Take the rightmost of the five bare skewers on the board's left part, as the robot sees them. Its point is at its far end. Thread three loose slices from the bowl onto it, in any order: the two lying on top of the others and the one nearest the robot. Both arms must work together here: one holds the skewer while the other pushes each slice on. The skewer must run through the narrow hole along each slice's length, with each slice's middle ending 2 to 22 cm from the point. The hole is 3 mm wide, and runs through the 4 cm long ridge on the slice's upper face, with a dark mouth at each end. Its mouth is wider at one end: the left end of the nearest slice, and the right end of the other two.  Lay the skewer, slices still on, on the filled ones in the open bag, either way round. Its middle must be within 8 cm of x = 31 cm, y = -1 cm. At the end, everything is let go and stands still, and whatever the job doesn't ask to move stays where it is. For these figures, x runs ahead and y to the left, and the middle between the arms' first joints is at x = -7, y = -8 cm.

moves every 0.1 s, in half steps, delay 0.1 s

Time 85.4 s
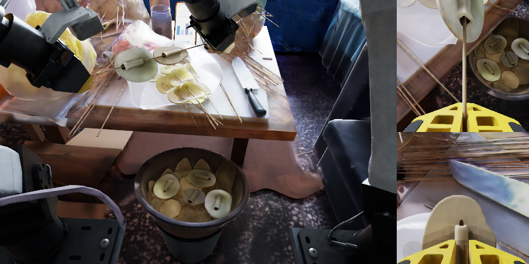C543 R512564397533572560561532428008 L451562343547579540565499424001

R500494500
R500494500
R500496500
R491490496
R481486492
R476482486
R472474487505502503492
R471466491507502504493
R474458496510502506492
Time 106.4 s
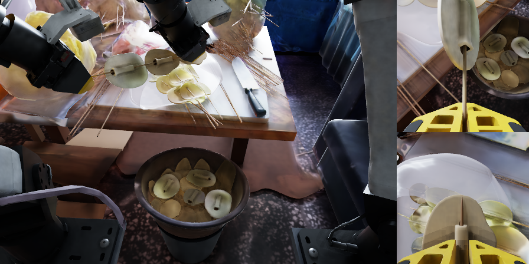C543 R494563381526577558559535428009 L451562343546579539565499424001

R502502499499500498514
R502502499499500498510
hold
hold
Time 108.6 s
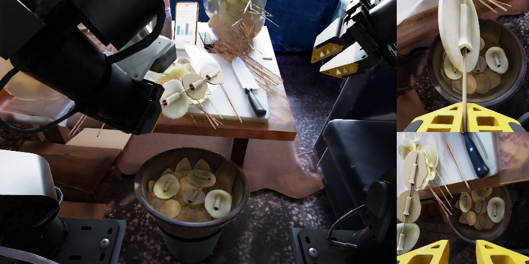C543 R545550347445575536576563483019 L482565322517585550593503462001

R489446513529484507500 L628470522543368489500
R495452514524492504500 L616476526544388486500
R499454513519496503500 L596482527542408481500
R498464509515498502500 L550484526536440480500
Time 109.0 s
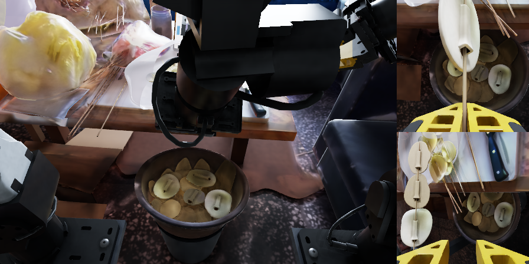C543 R544547348441571538575566493019 L498564322486581557599512507001

R499476504511500501500 L512482524529468484500
R501488502 L497484519523486494500
R502494501 L494488516519494501500
L493490514516498506500
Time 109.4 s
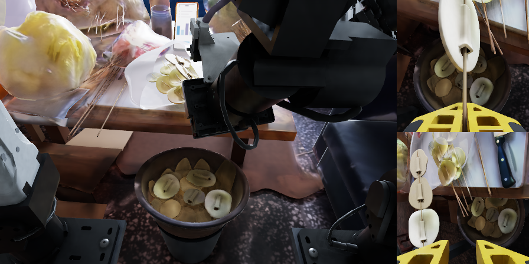C543 R543543348440569541574567497019 L503563324482578560596500529001

L493490514515502509500
L495492514512502507500
L497494511510502506500
L496496507507502504500
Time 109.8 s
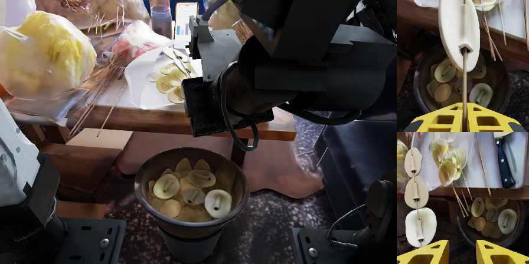C543 R543543348440569541574567497019 L502562325480575563596501529001

L497500503
hold
L498504499
L498504499
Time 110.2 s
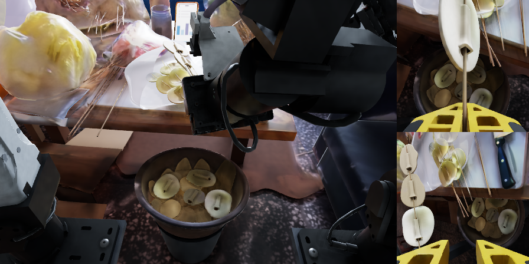C543 R543543348440569541574567497019 L502561326480573565596501528001

L498504499
L498504499
L498504499
L498504499
L498504499
L498504499
L504524507496500501500
L512546515
L507560533495498503500
L496562549491496506500
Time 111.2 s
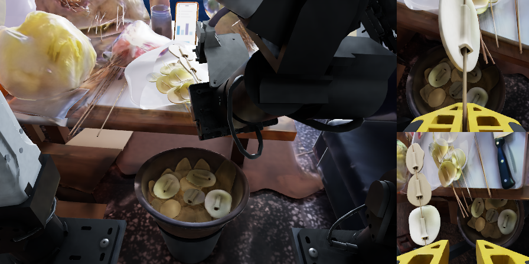C543 R543543348440569541574567497019 L506566328482574565596499528001

L480544565493498506500
L473530571494502508500
L466518569494504510500
L469510562494506508500
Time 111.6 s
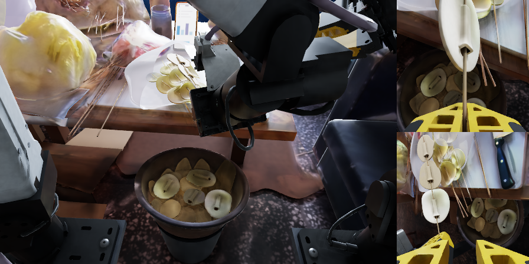C543 R543543348440569541574567497019 L503572339480574564595499532001

L477510537496508507500
L486512516498508507500
L493522504501506504500
L495534503505502503500
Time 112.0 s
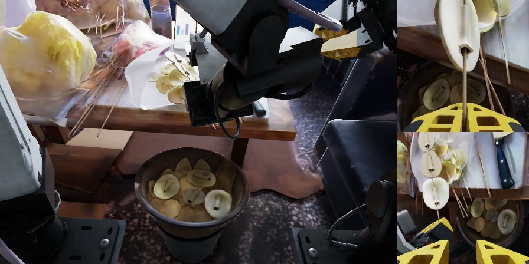C543 R543543348440569541574567497019 L502575344480574564596501529001

L492542502507500504500
L488546503510500506500
L490538503510500506500
L492530500508500506500
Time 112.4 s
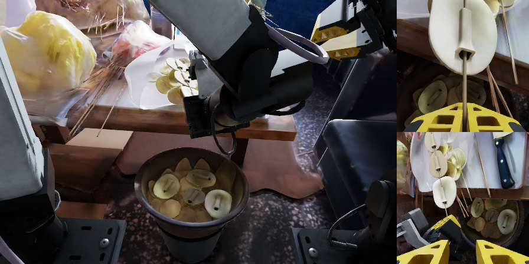C543 R543543348440569541574567497019 L501582344479572566596502528001

L494520502507498504500
L494514502506498500500
L494508502
L494504502
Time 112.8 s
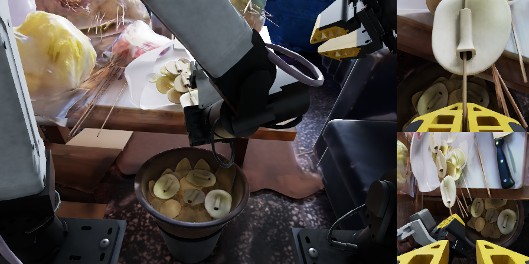C543 R544543348440569541574567497019 L501585344478570568596502528001

L496504501
L496502501
L496502499
L496502499
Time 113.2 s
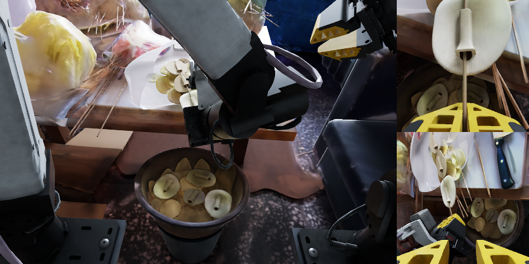C543 R544543348440569541574567497019 L500585344478570568596502529001

hold
hold
hold
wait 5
L502500499500500500515
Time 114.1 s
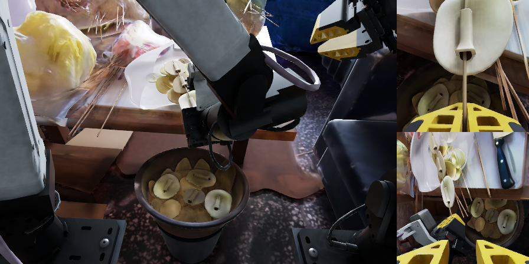C543 R544543348440569541574567497019 L500585344478569568596502529001

L502500499500500500515
L502500499500500500510
hold
hold
